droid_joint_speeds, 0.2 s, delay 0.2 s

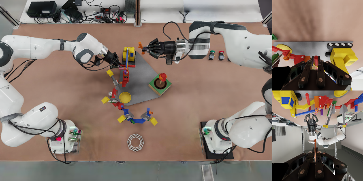R joints 44 4 -12 -131 113 115 41, 424 -23 372, 1 100 -8, -100 1 2, 5. L joints 41 58 -69 -127 51 153 -143, 469 148 115, -4 -52 -85, 100 -7 0, 16. Camera -83 20 1058, 34 0 -94, 0 -100 0

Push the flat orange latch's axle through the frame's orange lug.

[0.01, 0.01, -0.01, 0.01, 0.00, -0.01, 0.01, 1.00, 0.00, 0.00, 0.00, 0.00, 0.00, 0.00, 0.00, 1.00]
